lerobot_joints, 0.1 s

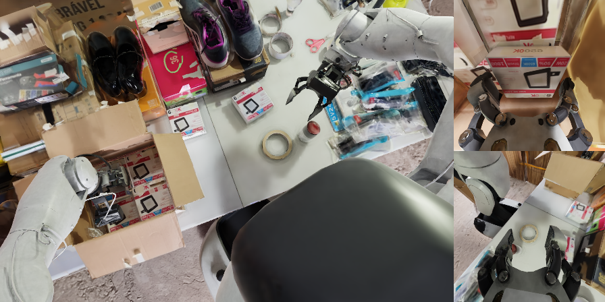R joints 30 -37 -76 -79 -77 -38 -76, 309 -270 218, -28 86 -43, 95 31 0, 68. L joints -16 -59 55 -75 143 -7 42, 457 299 100, 0 0 -100, 26 96 0, 119. Camera 207 33 1069, 14 -9 -99, -55 -83 0
{"right_j1.pos": 29.9, "right_j2.pos": -37.4, "right_j3.pos": -75.8, "right_j4.pos": -78.8, "right_j5.pos": -77.1, "right_j6.pos": -38.1, "right_j7.pos": -76.5, "right_grip.pos": 57, "left_j1.pos": -16.4, "left_j2.pos": -58.7, "left_j3.pos": 54.8, "left_j4.pos": -74.5, "left_j5.pos": 143.2, "left_j6.pos": -7.2, "left_j7.pos": 41.9, "left_grip.pos": 99}

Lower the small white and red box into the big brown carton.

{"right_j1.pos": 29.9, "right_j2.pos": -37.4, "right_j3.pos": -75.8, "right_j4.pos": -78.8, "right_j5.pos": -77.1, "right_j6.pos": -38.1, "right_j7.pos": -76.5, "right_grip.pos": 56, "left_j1.pos": -16.8, "left_j2.pos": -58.6, "left_j3.pos": 54.9, "left_j4.pos": -75.0, "left_j5.pos": 143.1, "left_j6.pos": -7.5, "left_j7.pos": 42.0, "left_grip.pos": 100}
